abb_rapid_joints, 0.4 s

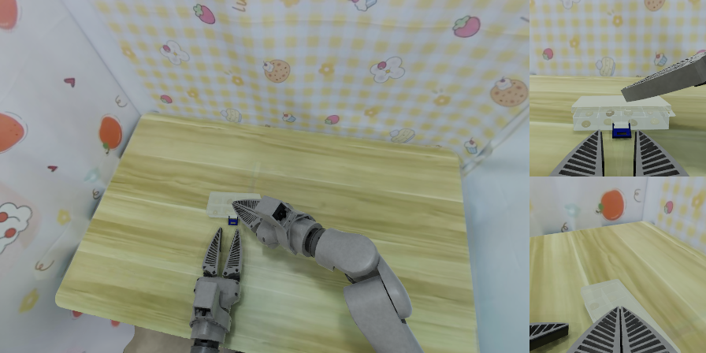R joints -63 0 -27 -84 -11 -36 43, 602 190 51, 40 77 -50, 88 -47 0, 0. L joints 112 26 17 -113 -20 1 25, 534 209 18, 97 1 -24, 1 -100 0, 36. Camera 391 56 707, 41 10 -91, 10 -99 -7
T_ROB_R: MoveAbsJ [-63.2,0.1,-27.5,-84.3,-10.9,-36.5,43.4], vmax, fine, tool0;
T_ROB_R: g_MoveTo 0.0;
T_ROB_L: MoveAbsJ [112.2,26.0,16.9,-113.2,-19.8,1.1,25.4], vmax, fine, tool0;
T_ROB_L: g_MoveTo 36.2;

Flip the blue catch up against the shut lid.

T_ROB_R: MoveAbsJ [-63.8,0.0,-27.6,-83.3,-11.0,-35.1,42.8], vmax, fine, tool0;
T_ROB_L: MoveAbsJ [111.8,25.8,17.2,-111.8,-19.7,-0.2,24.8], vmax, fine, tool0;
T_ROB_L: g_MoveTo 35.7;
